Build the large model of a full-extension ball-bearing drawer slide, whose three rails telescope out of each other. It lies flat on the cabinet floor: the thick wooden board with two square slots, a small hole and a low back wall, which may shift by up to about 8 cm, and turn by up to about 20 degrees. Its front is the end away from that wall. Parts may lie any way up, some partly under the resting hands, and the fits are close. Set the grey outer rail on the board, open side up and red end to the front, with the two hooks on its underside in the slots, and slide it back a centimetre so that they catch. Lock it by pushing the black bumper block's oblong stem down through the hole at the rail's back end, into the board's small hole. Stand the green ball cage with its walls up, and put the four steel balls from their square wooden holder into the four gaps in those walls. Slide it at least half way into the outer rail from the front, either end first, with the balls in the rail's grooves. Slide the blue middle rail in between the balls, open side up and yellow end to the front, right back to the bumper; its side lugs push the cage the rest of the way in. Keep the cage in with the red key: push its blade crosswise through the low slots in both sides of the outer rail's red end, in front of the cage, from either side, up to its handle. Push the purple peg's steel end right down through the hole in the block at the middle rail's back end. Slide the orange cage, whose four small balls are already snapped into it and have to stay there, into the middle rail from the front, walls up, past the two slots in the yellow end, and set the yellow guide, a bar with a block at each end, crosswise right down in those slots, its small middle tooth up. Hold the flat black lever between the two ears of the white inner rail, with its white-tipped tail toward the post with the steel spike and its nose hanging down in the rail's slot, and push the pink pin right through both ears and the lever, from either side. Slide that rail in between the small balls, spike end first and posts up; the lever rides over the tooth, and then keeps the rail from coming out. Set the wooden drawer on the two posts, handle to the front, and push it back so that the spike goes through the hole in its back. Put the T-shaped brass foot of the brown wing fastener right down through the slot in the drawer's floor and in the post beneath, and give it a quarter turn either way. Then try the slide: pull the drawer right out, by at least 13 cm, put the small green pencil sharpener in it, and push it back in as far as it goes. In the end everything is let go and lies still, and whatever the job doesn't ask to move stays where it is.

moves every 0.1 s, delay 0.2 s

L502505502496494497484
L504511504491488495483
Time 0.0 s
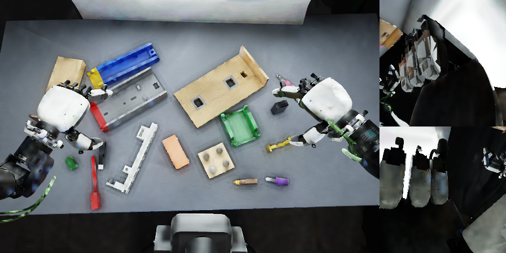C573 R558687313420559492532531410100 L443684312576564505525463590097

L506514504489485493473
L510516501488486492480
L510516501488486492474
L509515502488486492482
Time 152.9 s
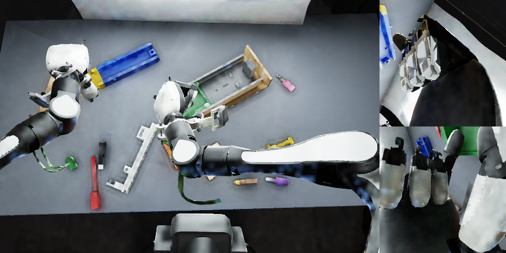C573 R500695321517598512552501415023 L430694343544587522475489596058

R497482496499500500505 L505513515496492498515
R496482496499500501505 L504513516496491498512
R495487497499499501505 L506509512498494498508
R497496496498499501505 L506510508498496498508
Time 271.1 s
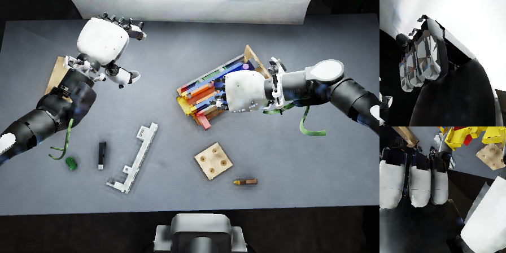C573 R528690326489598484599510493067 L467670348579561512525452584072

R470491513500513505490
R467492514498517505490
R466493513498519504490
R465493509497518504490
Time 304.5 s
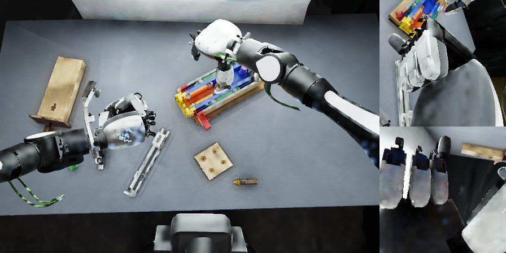C573 R510684343448580470550501413085 L460687320502587550600501494037

L485509481499498499500
L487510481
L484511477
L480517471499499500500
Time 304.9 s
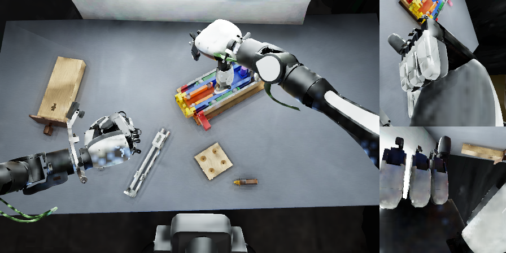C573 R510684343448580470550501413085 L452691311501586551600501496037

L488513481
L491513480
L489513477
L486517474
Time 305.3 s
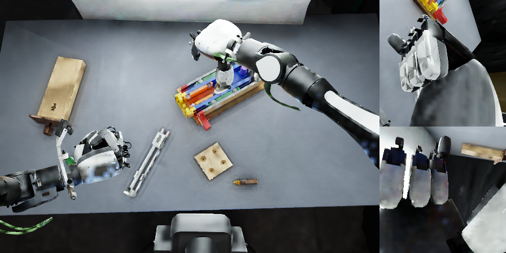C573 R510684343448580470550501413085 L445695303500586552600502497037

L490515479
L492512485
L493510487
L494510489
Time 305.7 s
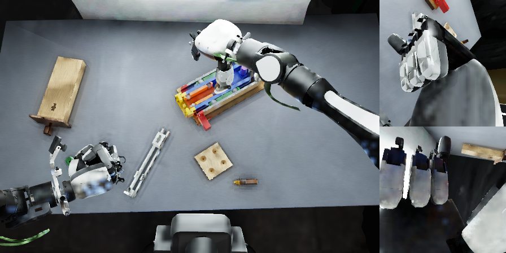C573 R510684343448580470550501413085 L441700295501586551600501497037

L496508491
L497507493
L497506494
L497505494
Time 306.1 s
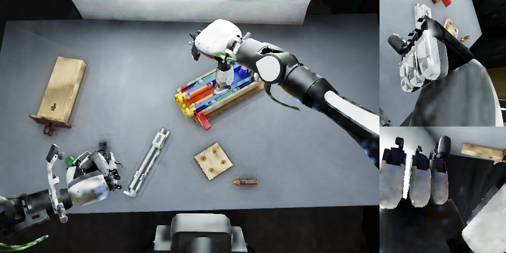C573 R510684343448580470550501413085 L439703291501586551600501497037

L496505494
L496505494
L498504496
L500502498
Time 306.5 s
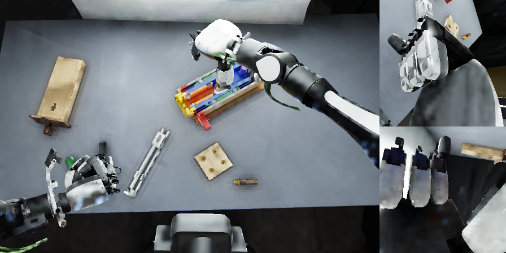C573 R510684343448580470550501413085 L438705289501586551600501497037

hold
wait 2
L499507501501499499500
L499514502
L500512500
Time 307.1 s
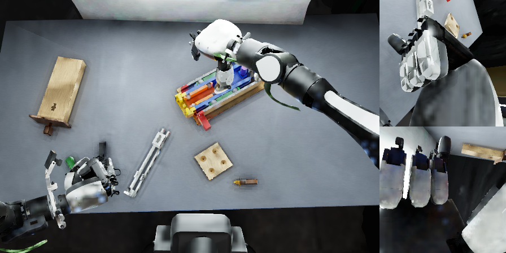C573 R510684343448580470550501413085 L437706288501586551600500497037

L501512499
L501511499
L501511500
L501507499
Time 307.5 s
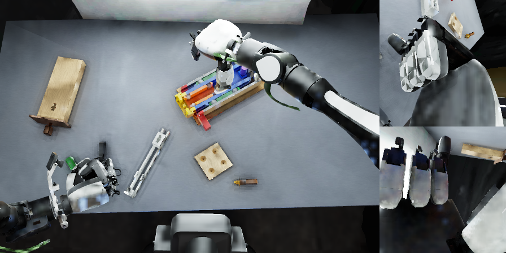C573 R510684343448580470550501413085 L437710289501586552600500498037

L501506499
L500507500
L501508500
L501509499
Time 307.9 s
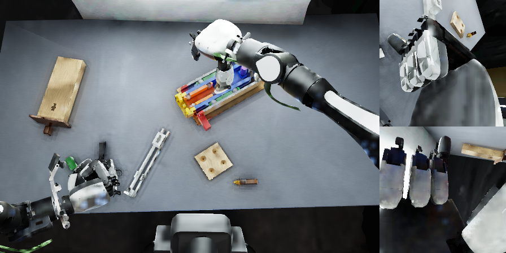C573 R510684343448580470550501413085 L437712289502586552600500498037

L501507499
L501505499500500500465
L501505499499500501465
L501503498499500500480
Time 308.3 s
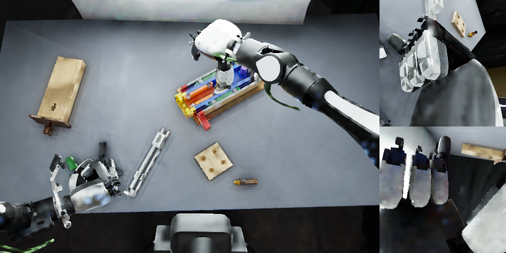C573 R510684343448580470550501413085 L437714289502585553600499497030

L501501499499500500494
L501501499499500500494
L500501499500500500494
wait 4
R497502488496496502493 L501490500
R494505476492492503493 L501479500
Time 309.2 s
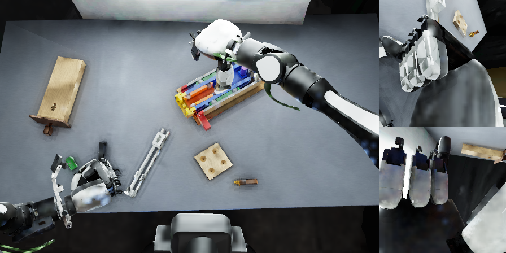C573 R510684343448580470550501413085 L437715289502585552600500498010

R488503469489492507492 L508469497498504501494
R487501471492491507493 L515464496496508501494
R490499480494494506500 L512471498497507501494
R489494482496494508494 L517477497497509502494
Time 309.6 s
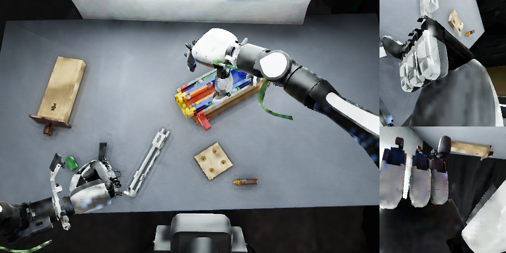C573 R507686335449576460559497420081 L439709287502587549600500495010

R486491481497492510495 L525481492494512503494
R489492485496496508500 L519486494497510502494
R488489488498496510494 L519487495498510502494
R485484490501495513495 L525490491494512502494
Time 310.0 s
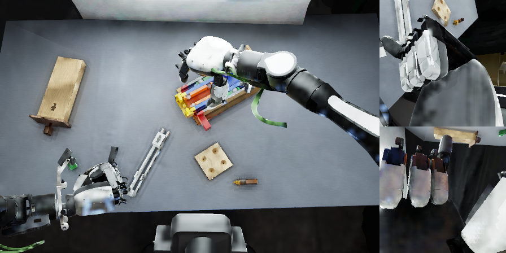C573 R502683328446569451567501426075 L447702283507591540598501482010

R483477492501497517492 L531488489494515503494
R482474495503498518494 L532487489494516502494
R485471502504501519493 L521501493497511502494
R488469507504504519495 L512515497500507501494
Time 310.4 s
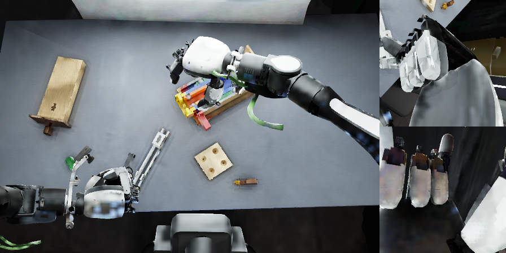C573 R496677326438561451570516431069 L458700278510595528594501466010

R494470513505507517494 L505515497499503501494
R497471517506509516495 L503506499
R502473521505512515494 L502499500
R506475523504513513500 L500498501
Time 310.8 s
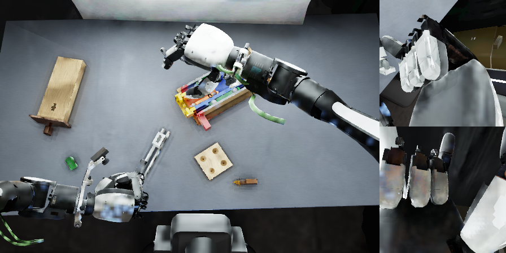C573 R492665330422549461560539430062 L462704276510596525591502458010

R511479526504515511495 L500498501
R514481528504516510500 L500498502
R509489515501509507500
R512492515501510505500
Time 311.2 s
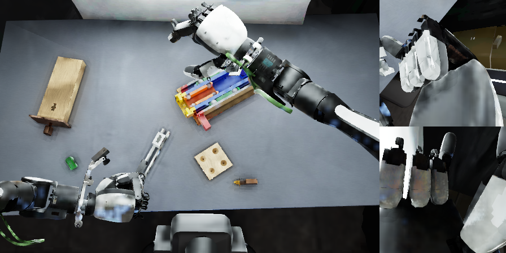C573 R495656341410539482538554425057 L462704276510596525591501458010

R518493523502515505500
R513494516500510505500
R516496516500511504494
R522498522500515503494
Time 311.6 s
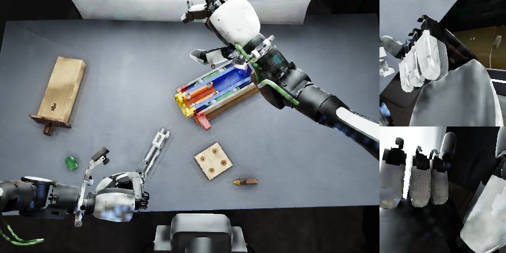C573 R501652348406533498522559422056 L462703276510596525591501458010

R516499515499511503500
R519501514499512502500
R525503518498515501500
R520503513498511501500
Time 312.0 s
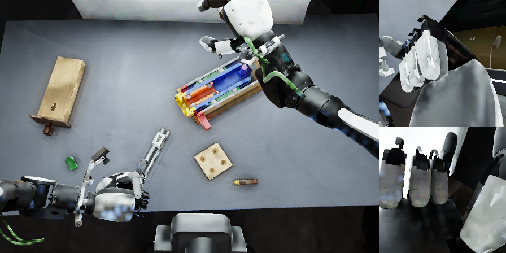C573 R508651355406530515506560420051 L462703276510596525591501458010

R522504512498511501500
R527507514497515500500
R522507511497512500500
R522508508496511500494
